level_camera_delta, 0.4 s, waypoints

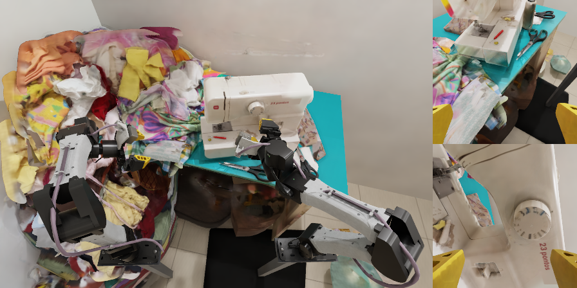R 153 629 477, -17 18 97, 25 -94 22, 75. L -239 670 432, 83 45 33, 38 -1 -93, 93. Camera 888, 1 83 56, 100 -2 0

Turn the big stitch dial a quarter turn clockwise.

R505485513520505488504 L500500500500500500501
